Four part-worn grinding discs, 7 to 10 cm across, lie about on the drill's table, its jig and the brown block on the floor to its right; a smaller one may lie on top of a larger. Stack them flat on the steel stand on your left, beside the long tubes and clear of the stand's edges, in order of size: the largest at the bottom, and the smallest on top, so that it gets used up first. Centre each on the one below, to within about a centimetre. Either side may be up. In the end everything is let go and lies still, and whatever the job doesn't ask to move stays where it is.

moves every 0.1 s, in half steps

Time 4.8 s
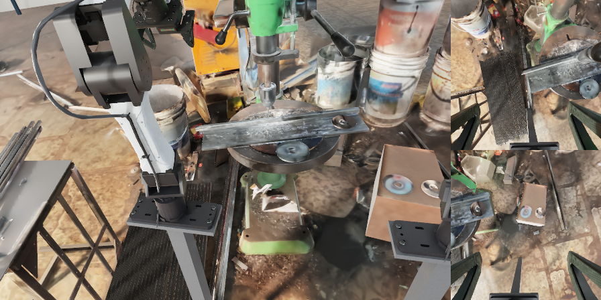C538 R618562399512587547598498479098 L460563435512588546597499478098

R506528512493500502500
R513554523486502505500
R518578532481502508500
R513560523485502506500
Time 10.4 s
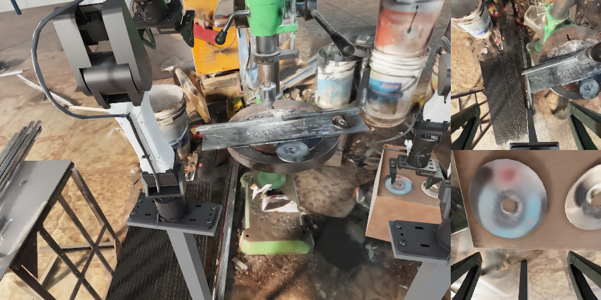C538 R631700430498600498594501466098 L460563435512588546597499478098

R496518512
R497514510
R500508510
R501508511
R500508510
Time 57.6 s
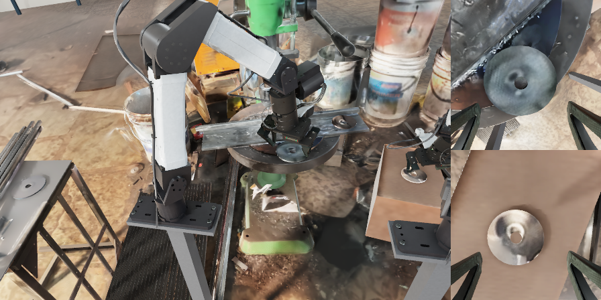C538 R652702450499595532600500503097 L529633411514598515581497442098

L492550501498498509500
L490548503498500509500
L488542506497500510500
L488538509497500510500
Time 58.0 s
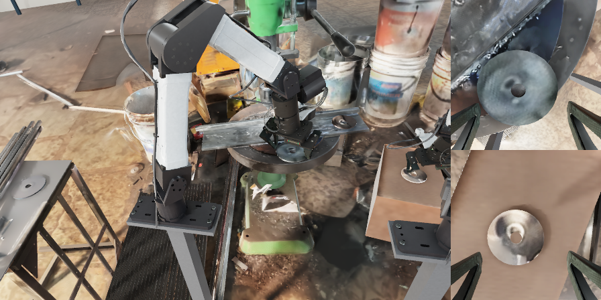C538 R652702450499595532600500503097 L530636411514598515581498442098

L491532511497500510500
L499524514498500509500
L501520518498500506500
L496520518498500506500
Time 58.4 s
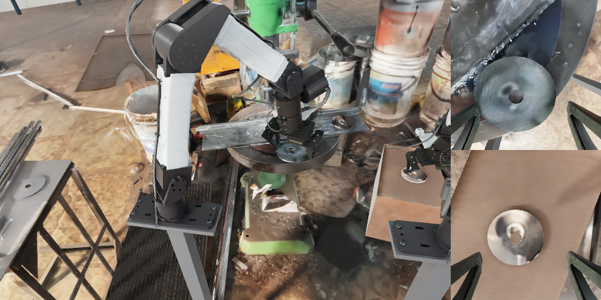C538 R652702450499595532600500503097 L532636412514598515581498442098

L490524513498500509500
L488526509498500509500
L487526507498500509500
L485524506497500508500
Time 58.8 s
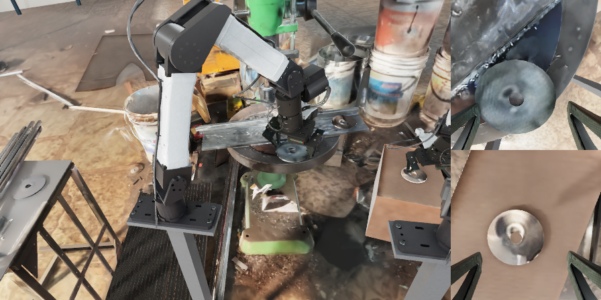C538 R652702450499595532600500503097 L532637413514598515582498442098

L485524506498502509500
L488520506498502506500
L490518503
L490516503
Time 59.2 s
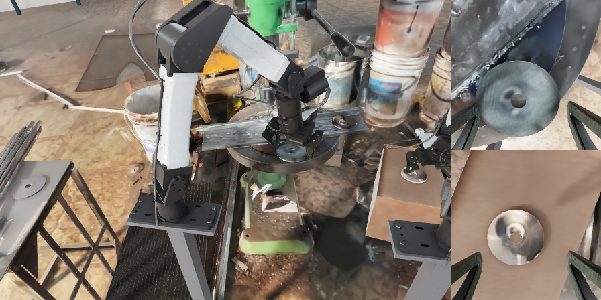C538 R652702450499595532600500503097 L532637413513598515581499441098

L490516503
L490516503
L490516500
L490516500
L490508500
L490500500
L492492501
L494484501
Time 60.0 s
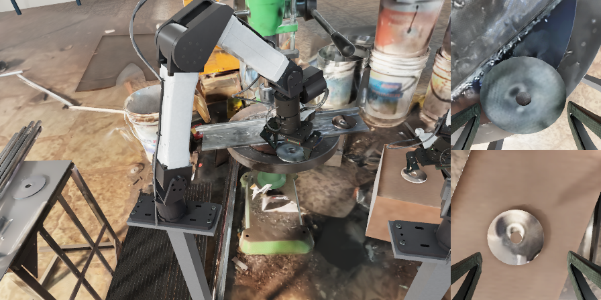C538 R652702450499595532600500503097 L530638413510599514581500442098

L504482501
L508484503
L506486502
L506486502
L506486502
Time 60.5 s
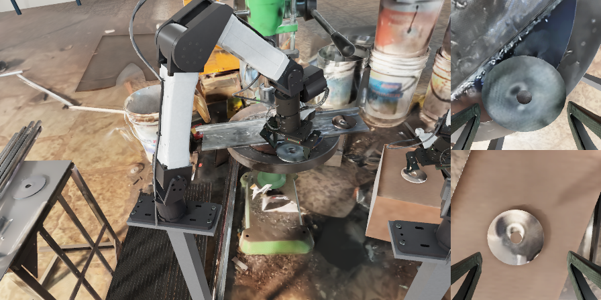C538 R652702450499595532600500503097 L530637414509599513581500442098

L506486502
L506488502
L504490501
L503490500
L503490500
L503492500
L503492500
